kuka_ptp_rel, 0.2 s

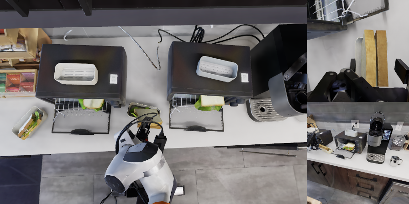R joints 49 12 -49 -140 -111 169 37, 531 3 117, 57 -29 -77, -76 17 -62, 67. Camera 452 9 963, 21 -3 -98, 0 -100 3

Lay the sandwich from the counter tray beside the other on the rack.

PTP_REL {A1 -0.51, A2 0.46, A3 0.52, A4 0.36, A5 -0.76, A6 0.09, A7 0.95}
GRIP(66.0)
